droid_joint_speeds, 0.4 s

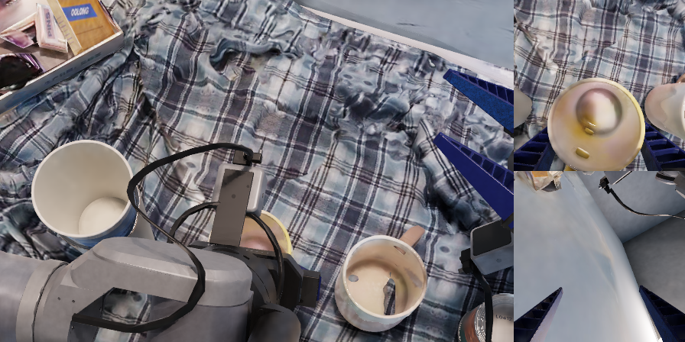R joints -24 -30 4 -69 -141 75 21, 427 -106 303, 28 93 25, -83 11 55, 102. L joints -50 34 -69 -120 22 93 -2, 330 37 79, 48 -6 -88, 3 -100 8, 83. Camera 142 -5 871, 34 7 -94, 19 -98 0

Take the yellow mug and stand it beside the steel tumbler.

[0.00, 0.00, 0.00, 0.00, 0.00, 0.00, 0.00, 0.00, -0.09, -0.08, -0.16, 0.12, -0.04, 0.03, -0.01, 0.41]
